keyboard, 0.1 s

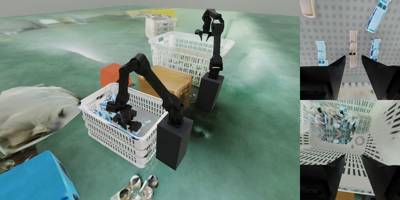R 522 393 1497, 7 98 17, 90 1 -43, 40. L -140 719 652, 5 100 4, 86 -2 -52, 40. Camera 841, 0 59 80, 100 0 0

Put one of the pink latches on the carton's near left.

R> x1 L> x36
